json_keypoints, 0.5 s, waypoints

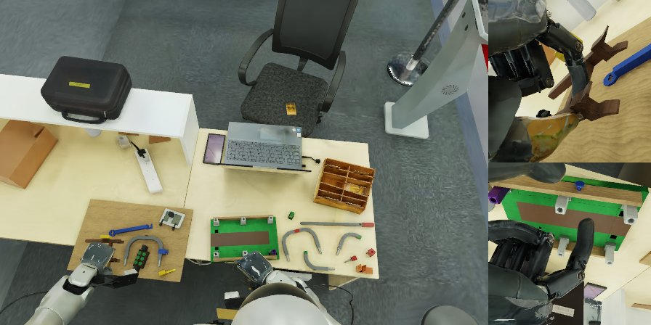R 244 56 151, 1 42 -91, 71 63 30, 36, tips 26 107 127, 18 148 136, 2 107 74, -19 110 78, -39 109 74. L 281 532 80, 1 25 -97, -100 -1 -1, 10, tips 56 -119 110, 55 -136 127, 28 -105 68, 7 -114 72, -12 -119 68. Camera 74 43 1320, 46 1 -89, 5 -100 1
{"right": {"points": [242.5, 6.6, 259.7, 224.3, 38.9, 142.2, 264.1, 74.1, 158.9], "thumb": [26.4, 106.5, 127.3], "index": [18.2, 148.3, 136.4], "middle": [2.0, 107.1, 74.0], "ring": [-19.5, 110.0, 77.7], "little": [-39.5, 108.6, 74.2]}, "left": {"points": [279.8, 501.6, 196.3, 266.0, 531.7, 80.0, 296.1, 531.9, 80.4], "thumb": [55.7, -118.5, 109.7], "index": [55.0, -136.1, 126.7], "middle": [28.4, -105.2, 67.6], "ring": [7.3, -114.3, 72.0], "little": [-12.4, -119.5, 68.1]}}

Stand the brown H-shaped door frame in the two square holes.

{"right": {"points": [242.5, 6.6, 259.5, 222.6, 37.4, 141.3, 265.8, 75.6, 159.4], "thumb": [26.5, 106.9, 127.1], "index": [18.1, 147.4, 136.3]}, "left": {"points": [308.1, 410.8, 259.7, 303.1, 372.0, 145.8, 323.0, 372.9, 146.3], "index": [55.0, -136.0, 126.7], "ring": [7.3, -114.3, 71.9]}}
